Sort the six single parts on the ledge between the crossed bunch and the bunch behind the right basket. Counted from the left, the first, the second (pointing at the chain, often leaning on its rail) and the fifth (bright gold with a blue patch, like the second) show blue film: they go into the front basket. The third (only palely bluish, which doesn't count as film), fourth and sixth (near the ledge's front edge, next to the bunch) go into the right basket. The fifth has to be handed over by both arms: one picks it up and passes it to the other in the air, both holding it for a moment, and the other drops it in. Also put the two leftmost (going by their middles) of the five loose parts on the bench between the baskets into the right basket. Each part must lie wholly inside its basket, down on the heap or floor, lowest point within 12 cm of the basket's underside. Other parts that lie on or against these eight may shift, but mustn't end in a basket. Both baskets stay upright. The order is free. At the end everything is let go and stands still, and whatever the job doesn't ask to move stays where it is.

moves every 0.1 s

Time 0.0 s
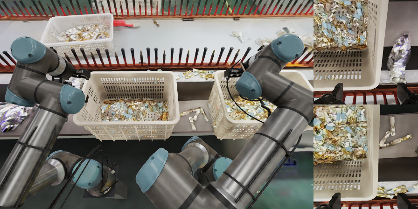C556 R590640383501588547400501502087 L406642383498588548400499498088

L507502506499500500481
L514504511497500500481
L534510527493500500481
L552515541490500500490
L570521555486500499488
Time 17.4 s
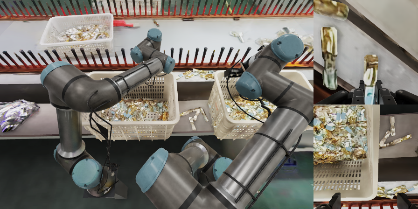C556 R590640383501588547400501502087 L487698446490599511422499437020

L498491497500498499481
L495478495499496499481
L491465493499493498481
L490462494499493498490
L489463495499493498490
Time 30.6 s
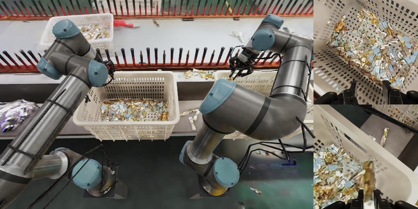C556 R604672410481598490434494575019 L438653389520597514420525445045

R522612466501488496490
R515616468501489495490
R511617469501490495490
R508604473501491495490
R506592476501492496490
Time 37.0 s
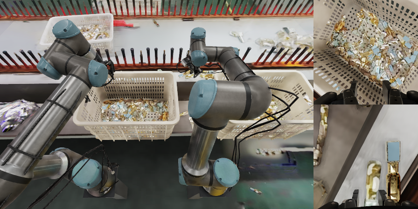C556 R557697444511599507450500586034 L438653389520597514420525445045

R500503500500500500466
R500502500500500500466
hold
R500501501500500500478
R500501500499500500481
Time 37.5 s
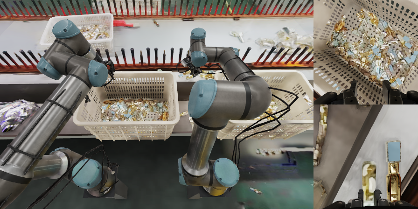C556 R557698444511599507450499586019 L438653389520597514420525445045

R500501500499500500481
R500501500499500500481
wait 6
R497500498
R494500497499500502490
R487499492498500504490
R479498488496500507490
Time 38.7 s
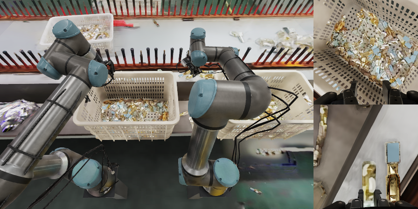C556 R556698443510599506450500587019 L438653389520597514420525445045

R477492484495499508490
R478487482495498508490
R486480483496497507490
R494473486498496505490
R500472489499495503490
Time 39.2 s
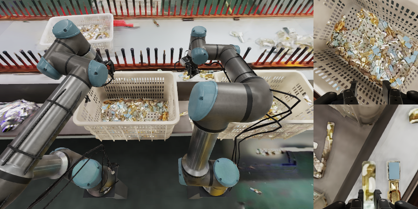C556 R551695438502600501448500585019 L438653389520597514420525445045

R505473491500495502490
R505479494500497501490
R504485497
R502490498
R501493500
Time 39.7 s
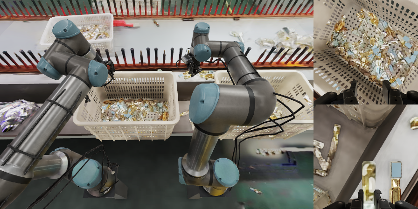C556 R552690437501600501445500584019 L438653389520597514420525445045

R501495500
R501496500
R501497500
R500498500
hold
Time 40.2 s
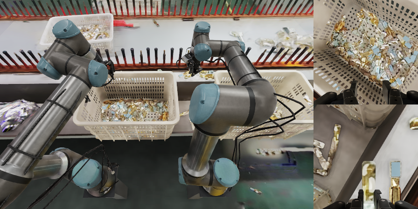C556 R552689437501600501445500584019 L438653389520597514420525445045

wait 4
R503494498500498500490
R506487497500497500490
R518464492501492499490
R529443488501488498490
R543424480501484498490
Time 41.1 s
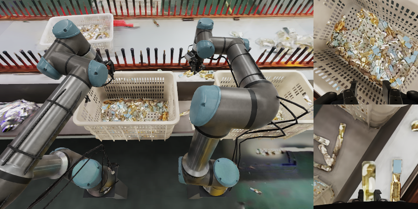C556 R556681435501600502441500580019 L438653389520597514420525445045

R554411473501481498490
R570418461500480498490
R582429451499480499490
R593457442498482500490
R600481435497484501490
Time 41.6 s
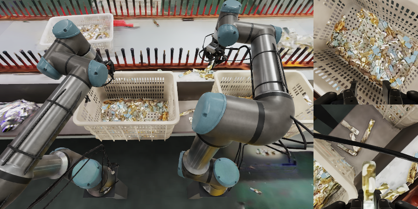C556 R578659424503600502426501567019 L438653389520597514420525445045

R598517437497487501490
R595545442497488501490
R582572453498490501490
R571590463499492501490
R561603471499493500490
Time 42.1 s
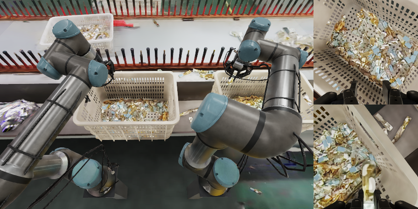C556 R605673409502600500418501558019 L438653389520597514420525445045

R554610477500494500490
R550612480500495500490
R547614482500495500490
R540601484500496500490
R534589486500497500490
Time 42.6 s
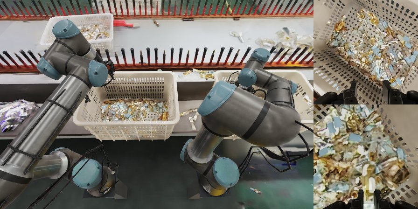C556 R620705404502600500415501553019 L438653389520597514420525445045

R526569489
R519552491
R513536494
R508524496
R505515497499499500526
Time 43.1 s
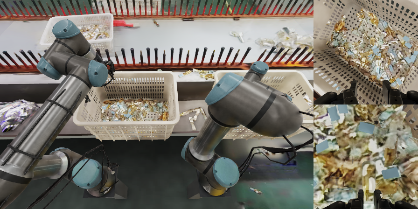C556 R626720402502600500415501552019 L438653389520597514420525445045

R502509498499499500526
R501505498499499500526
R501503499500500500526
R500502499500500500519
R500502499
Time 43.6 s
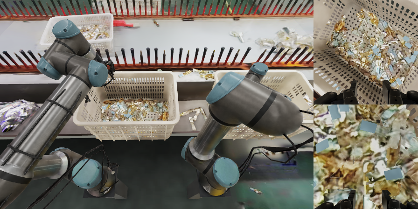C556 R626721401502600500414502552045 L438653389520597514420525445045

hold
hold
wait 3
R497493502500499500500
R494486504500497501500
R484463510500493501500
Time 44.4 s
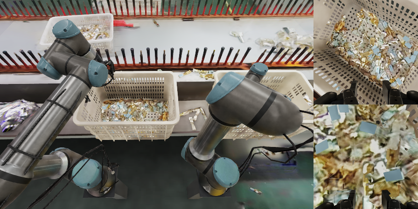C556 R626721401502600500414501551044 L438653389520597514420525445045

R476441516500489502500
R466420521500485503500
R459405525501482503500
R454396526501480503500
R452390527501479504500
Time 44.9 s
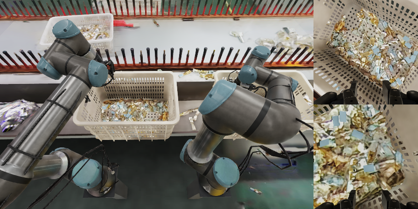C556 R616698408499600500407499537044 L438653389520597514420525445045

R448388528501478504500
R446387529501478504500
R434398533501477503500
R423410537502477502500
R408439540502477500500
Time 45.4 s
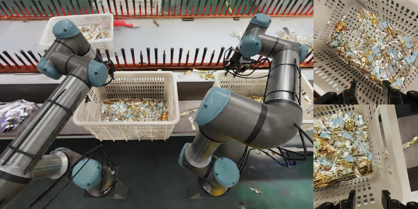C556 R598667417495600500401495515044 L438653389520597514420525445045

R396465542502477499500
R390492542502477499500
R387512542502478498500
R387527541502478499500
R388536541502478499500
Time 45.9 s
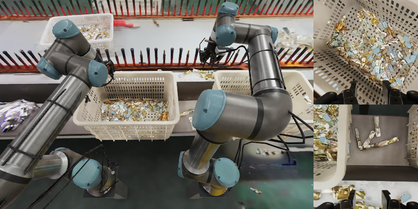C556 R566664430496600501401496491044 L438653389520597514420525445045

R393540539502479499500
R397542536502479499500
R416536529502483499500
R433529522501486499500
R456519514501491500500
